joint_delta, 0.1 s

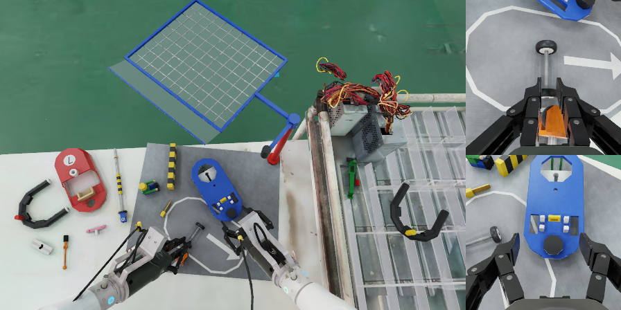R joints 59 -65 -45 82 -141 -40 88, 563 -6 95, 60 48 -64, 61 -79 -2, 70. L joints -61 55 45 -72 99 42 -62, 487 131 47, 44 -51 -74, -51 -82 25, 17. Camera 447 23 918, 34 -3 -94, 3 -100 4

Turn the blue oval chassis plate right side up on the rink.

R484468514498430485529499 L500500500500500500500501
